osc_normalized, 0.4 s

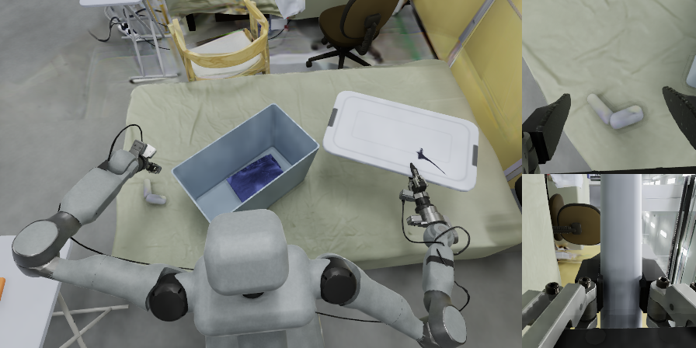R 431 -659 388, 100 -2 0, 0 0 100, 22. L 575 396 360, 48 0 -88, -51 -81 -28, 75. Camera -127 -26 1530, 46 -3 -89, -9 -100 -2

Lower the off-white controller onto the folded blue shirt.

[0.000, 0.000, 0.000, 0.000, 0.000, 0.000, 1.00, -0.011, 0.302, -0.503, -0.177, 0.022, 0.675, -0.48]
